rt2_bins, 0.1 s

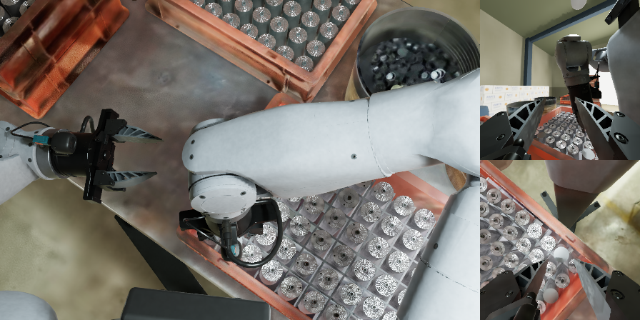R 200 -3 151, -17 -4 -98, -20 98 0, 42. L 282 114 264, 0 -95 31, -100 0 0, 48. Camera 69 -32 999, 29 3 -96, 11 -99 0

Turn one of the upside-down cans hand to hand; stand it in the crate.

0 128 128 124 128 128 128 125 128 128 128 128 128 128 98
